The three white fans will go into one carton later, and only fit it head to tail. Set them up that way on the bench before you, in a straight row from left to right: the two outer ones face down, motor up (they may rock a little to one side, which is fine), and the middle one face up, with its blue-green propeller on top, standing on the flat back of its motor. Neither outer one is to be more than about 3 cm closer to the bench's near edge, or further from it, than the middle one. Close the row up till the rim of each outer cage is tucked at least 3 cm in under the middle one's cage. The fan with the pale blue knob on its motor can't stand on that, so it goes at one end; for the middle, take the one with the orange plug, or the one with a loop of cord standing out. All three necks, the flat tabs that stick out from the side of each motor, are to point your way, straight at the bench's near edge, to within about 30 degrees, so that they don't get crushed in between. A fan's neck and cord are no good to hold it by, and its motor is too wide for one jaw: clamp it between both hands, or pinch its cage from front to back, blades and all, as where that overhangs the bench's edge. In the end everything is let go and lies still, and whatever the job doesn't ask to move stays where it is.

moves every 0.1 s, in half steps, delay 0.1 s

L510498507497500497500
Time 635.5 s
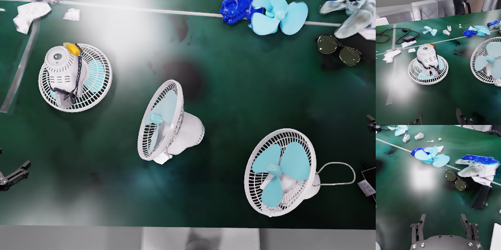C574 R606674305471557577593498537071e585659189 L394673280531559575592503460071e420645165

L520498514494500494500
L524496519494502494500e466476494
L525494517494502494500e460470491
L525502512490502496500
L527498516492502494500
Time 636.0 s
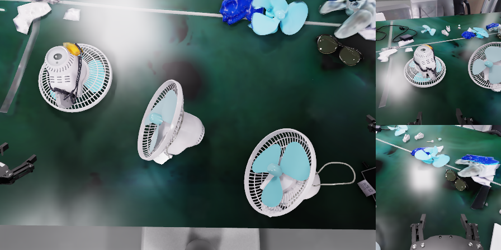C574 R606674305471557577593498537071e585659189 L398672283533561572592497460071e415643165

L527494519492502494500
L527494519493502496500e470490510
L527494519494502494500e470488510
L518500510494502497500
L517498511494500497493
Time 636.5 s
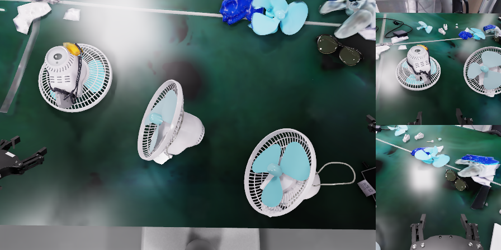C574 R606674305471557577593498537071e585659189 L404671287537564568591490460071e409642168

L524496516494500494492
L528494520493502493495
L527494519493502493500
L525494520494502494500
L527494519494500494500
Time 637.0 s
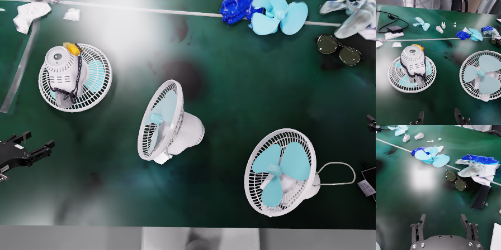C574 R606674305471557577593498537071e585659189 L409671291540566563590482461064e405643172

L527494519494500494500
L520494514496502496500e479494515
L520494514496502496500e476492518
L521500513492500494500
L527498516492500494500
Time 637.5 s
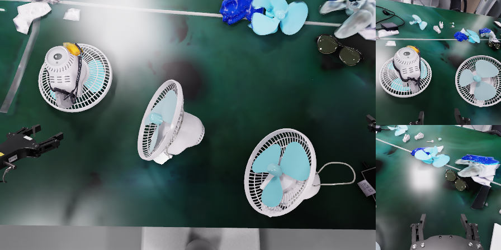C574 R606674305471557577593498537071e585659189 L415670294544567560589476462064e401643177

L525494517492502494500
L528494517493502493500
L525494517494500494500
L525494517494500494500e481496527
L518494513496502496500e477486517
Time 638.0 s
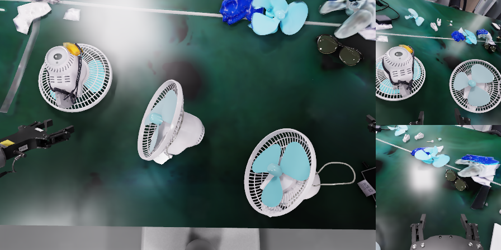C574 R606674305471557577593498537071e585659189 L422669299548568555587467464064e398645185

L517500509494502497493
L523500509492500494493
L527498510492500494495e460464517
L525502509490502496500
L525502509490502496500
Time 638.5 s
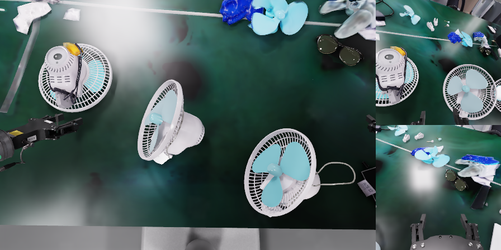C574 R606674305471557577593498537071e585659189 L428668301552569550585460466058e391640189

L527498510492500494500
L525498509493500496500
L514500506e477474514
L516498504497502497500e479474513
L521502502
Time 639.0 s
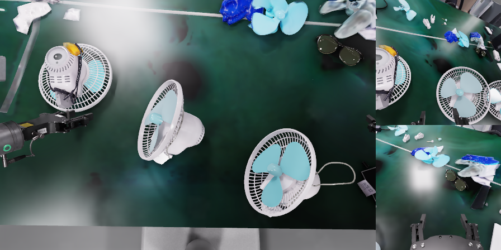C574 R606674305471557577593498537071e585659189 L434667303555569547583455468058e386635194

L527502504496500499500
L531496506496500499500e480478520
L532494507497502497500e472460520
L528500503496502499500
L525502500
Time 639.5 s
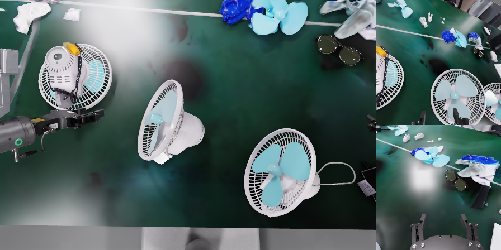C574 R606674305471557577593498537071e585659189 L440667305557569545582452470058e382631198

L527496502499502499495e476456518
L531496500497502497495e467440521
L527504496
L528504495494502500500
L531498497e483462525
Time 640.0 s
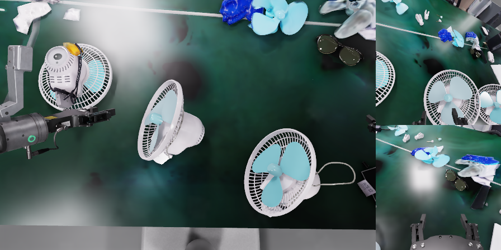C574 R606674305471557577593498537071e585659189 L448666305559569542581449471053e377622203

L531496500499500499500e483458525
L525500497
L525500497496502499500
L528498497
L528498497497500500500
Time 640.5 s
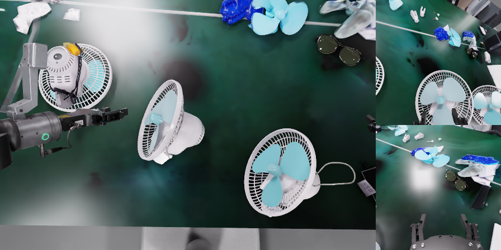C574 R606674305471557577593498537071e585659189 L455666305560569541580447472053e375616208

L531496495497500497500
L531496497
L531496497499502499500
L530494496
L528492497497502497500
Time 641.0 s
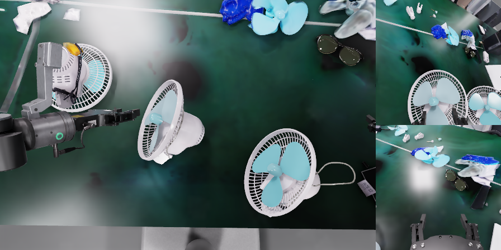C574 R606674305471557577593498537071e585659189 L462665304561569539580446473053e375618212

L531494497
L533494499499500496500
L535494496
L533496496497500497500
L531494497
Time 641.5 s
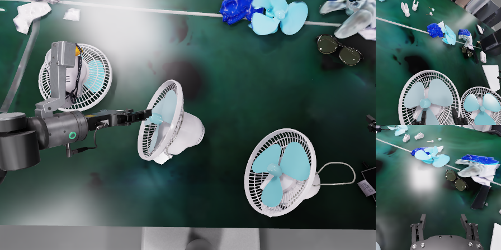C574 R606674305471557577593498537071e585659189 L469665303562569538579443475053e378624216

L528494497499502496500
L520496497
L517498497499500499495
L517498497499500499495
L523496497
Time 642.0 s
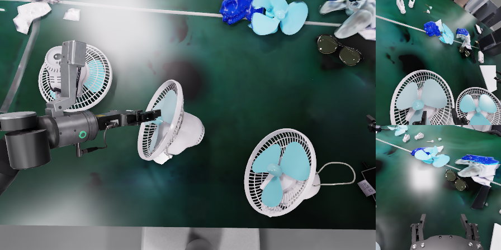C574 R606674305471557577593498537071e585659189 L473664303563568537578442475051e380628218

L518498499497500497500
L517496497
L514498500
L513498499
L514498497
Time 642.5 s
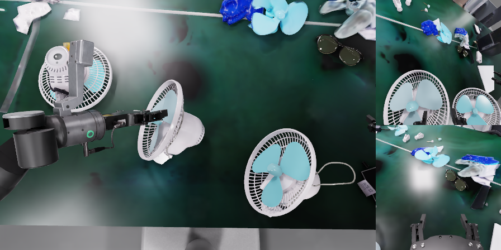C574 R606674305471557577593498537071e585659189 L477664303564568536577441476049e381631221

L511498497
L511498497499500499500
L510498499
L511498500
L513498499499502499500
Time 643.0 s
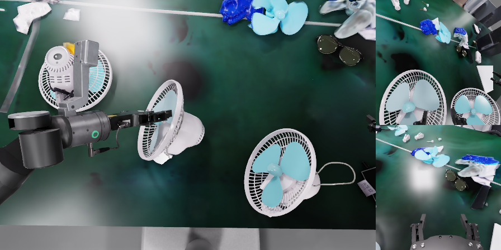C574 R606674305471557577593498537071e585659189 L479664302564568536577440476049e383633222

L511498497
L508498500
L508498500499500499500
L510498499e510516502
L510500499e510516502
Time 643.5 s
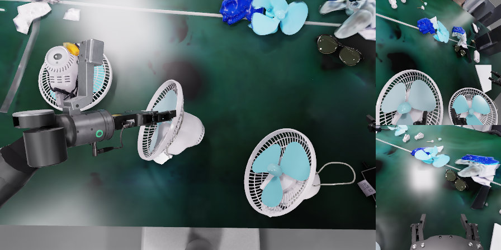C574 R606674305471557577593498537071e585659189 L481663302565568535576440476049e384635224

L507500499
hold
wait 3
L510508502500498508500
L518514502503498517500
L528512500503502517500
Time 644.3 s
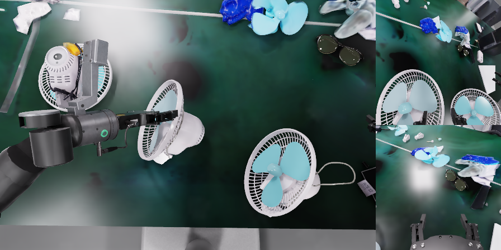C574 R606674305471557577593498537071e585659189 L482665302561571535579443478049e386637226

L524512502504502516500
L516506502503500509500
L513506502503500511500
L510512504504500516500
L514510506504500516500
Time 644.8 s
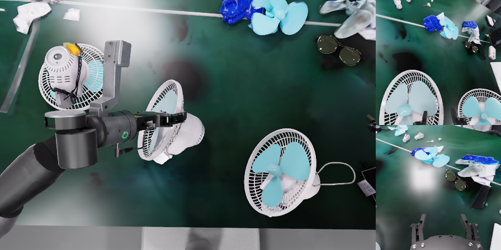C574 R606674305471557577593498537071e585659189 L487668303550578538587456476049e392641234

L511512506504500516500e508490537
L511508506504500513500e502482537
L503510506504500513500
L503510506504500513500
L504510504503500511500e504484530
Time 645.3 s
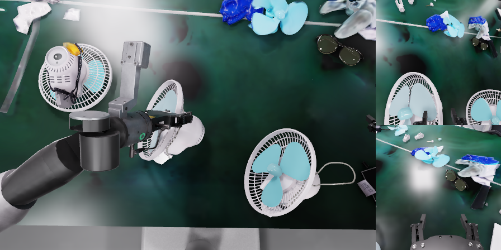C574 R606674305471557577593498537071e585659189 L488671304541582540591466475049e395640241

L504508504503500511500e500474534
L499508507504500513500
L500508506503500511500
L503506503503500509500e503478528
L503504503e493468527
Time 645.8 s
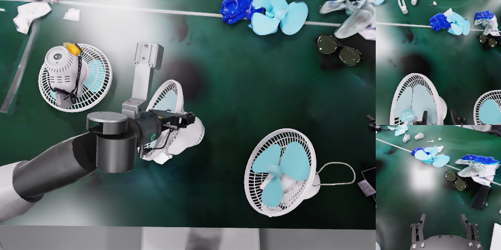C574 R606674305471557577593498537071e585659189 L490673305533584542594476475049e397637248

L497504506503500509493
L497508506504500513493
L501508504503500514495e511478531
L501508504501500513500e508468537
L497504508504500513500
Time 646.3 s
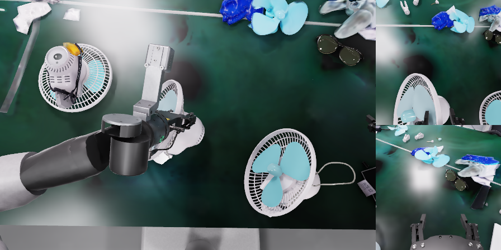C574 R606674305471557577593498537071e585659189 L489675306525586544596486475042e398632255

L499506504504500513500
L500506503504500510500e504450535
L499500504503500506460e501468521
L497498503501500501460
L499500501500500500470
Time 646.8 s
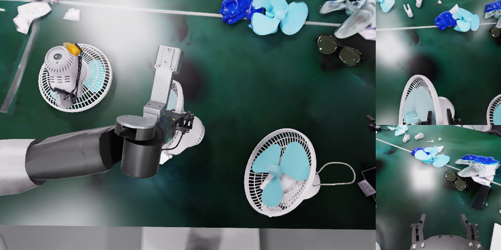C574 R606674305471557577593498537071e585659189 L489675306519586546596492475023e399624261

L500502500500500500484
L500502500500500500485
L500502500500500500485
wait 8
L508482506497502497490
L518464510496504493490
L527462516497504491490
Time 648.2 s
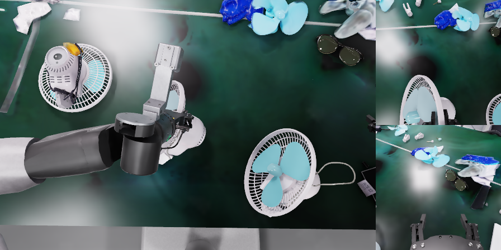C574 R606674305471557577593498537071e585659189 L490674306521588543596490474014e400623263

L527468524501502493487e508460526
L527476521503502494487e510456527
L524476524504502496487
L525480523
L521484516501502496490
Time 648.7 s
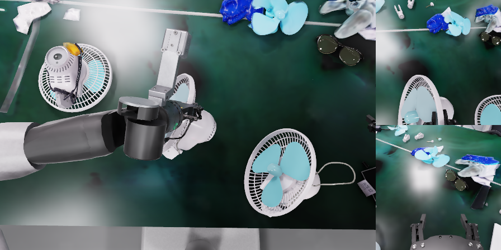C574 R606674305471557577593498537071e585659189 L496670310526587542595485472014e402618267

L521482516e507472516
L524482519500502494490e508470517
L527480524501502493490
L525484523501502493490
L528484520501504493490
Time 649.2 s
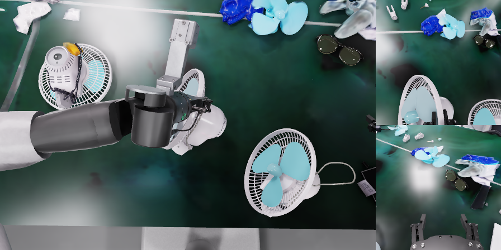C574 R606674305471557577593498537071e585659189 L502669313531586540594480471014e405615270

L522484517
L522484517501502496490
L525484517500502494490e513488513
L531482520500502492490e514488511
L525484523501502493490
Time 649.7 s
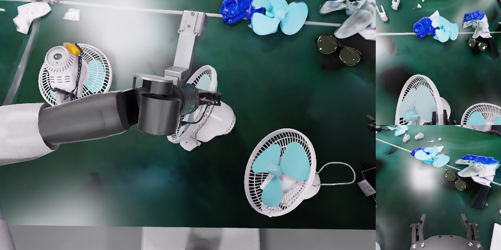C574 R606674305471557577593498537071e585659189 L508667317536585538592474469000e408614272

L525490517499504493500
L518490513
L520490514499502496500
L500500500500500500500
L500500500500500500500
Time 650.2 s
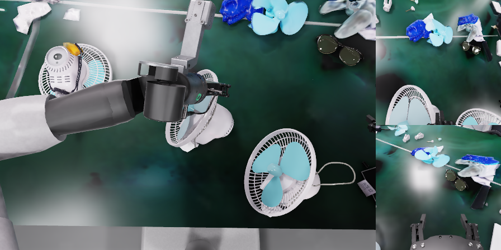C574 R606674305471557577593498537071e585659189 L513666319540584536590470468000e410614273

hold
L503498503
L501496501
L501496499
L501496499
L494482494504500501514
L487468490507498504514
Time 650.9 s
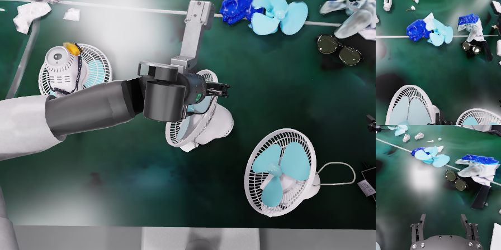C574 R606674305471557577593498537071e585659189 L512667318540584536590471468001e410614273

L483474486510498504529
L483488480510500504520
L483498474507500504512
L486502474504500504500
L485508476506498506514
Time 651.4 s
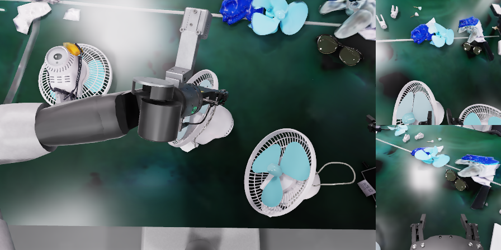C574 R606674305471557577593498537071e585659189 L509663313536583542592476467030e407613272

L486512477507498507514
L488514476506500506509
L490510482504500504500
L494514494503500506500e504482507
L501516504503500506500e513478513
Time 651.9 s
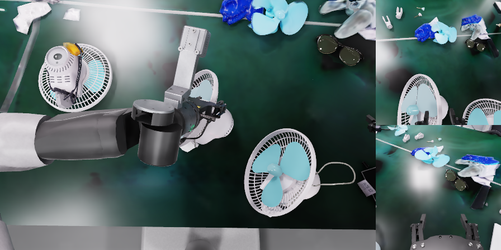C574 R606674305471557577593498537071e585659189 L506666309532583546593482468043e407613272

L504514510504500507500
L506512509504500507500
L504512507503500506500
L503508506e510482510
L500508506501500504500e510476510
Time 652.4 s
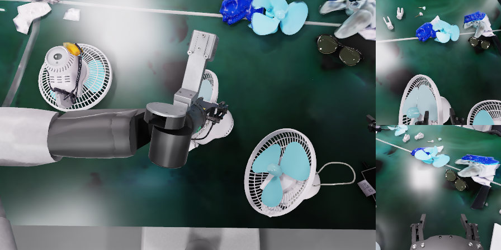C574 R606674305471557577593498537071e585659189 L507670310529583547594487467043e410611274

L500506508
L501508507501500504500
L501506507
L503506506503500503500
L501506504504500504500e513480510
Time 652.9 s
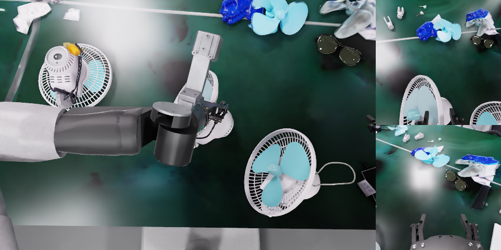C574 R606674305471557577593498537071e585659189 L508671312526583549594490467043e412608276

L500506503e513474510
L500502506
L500504508501500504500
L501506507
L500506506501500504500
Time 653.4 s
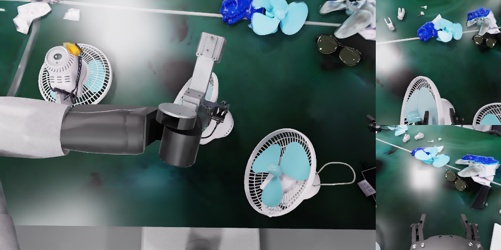C574 R606674305471557577593498537071e585659189 L508673313524584549594493467043e415605277

L501506504e514484509
L501506504501500504500e515482510
L500504508
L499502504503500503460
L499500501501500501460
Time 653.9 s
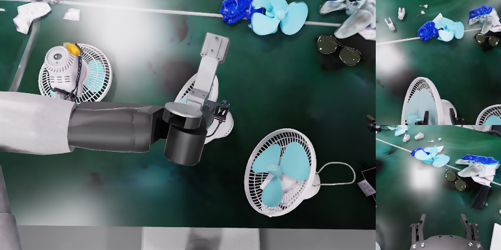C574 R606674305471557577593498537071e585659189 L508675314522584550594495467032e417604279

L500498500500500500469
L500498500500500500485
L500498500500500500485
L500498500500500500485
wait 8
L501494501
L501490501
L503486503
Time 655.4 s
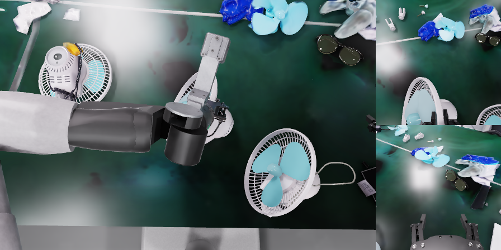C574 R606674305471557577593498537071e585659189 L508674313521584549594495467016e417603279

L503482506
L503486506
L504492504e506488503
L503496503
L500496503
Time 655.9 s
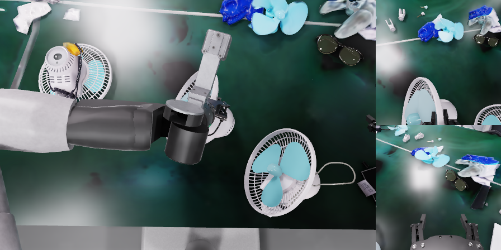C574 R606674305471557577593498537071e585659189 L509672313522584549594495467016e417602279

L499498504
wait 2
L508494509500500497490
L520490514499500493490
L525488517497502491490
L520490512497502494490
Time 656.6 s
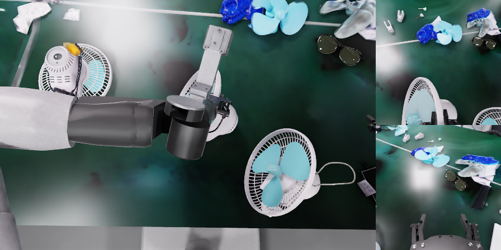C574 R606674305471557577593498537071e585659189 L512671316525584549594492466016e418601279

L518490513497502494490
L524488513497502491490
L525486517496502490490
L527488516496502490490
L518492513499500493490e503522500
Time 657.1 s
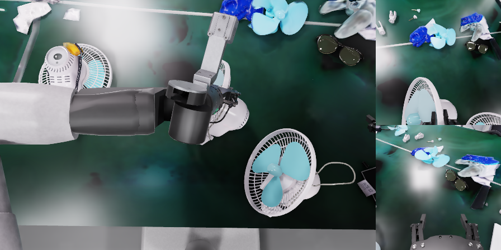C574 R606674305471557577593498537071e585659189 L517668319531583546592485465016e419602280

L518494510497500494490e504528499
L523496512494502491490
L528492514496502490490
L527490516496502490490
L520494509496502493490e506526497
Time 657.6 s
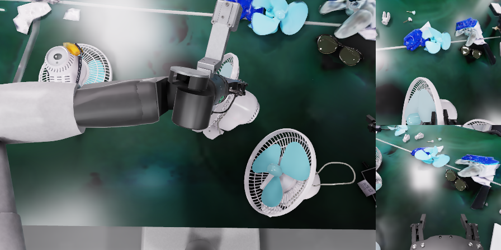C574 R606674305471557577593498537071e585659189 L521667323536582544591479464016e420605280

L518494510496502493490e506532497
L524496513494502491490
L528492514496502490490
L527492516496502490490
L521494510496502493490e511532497
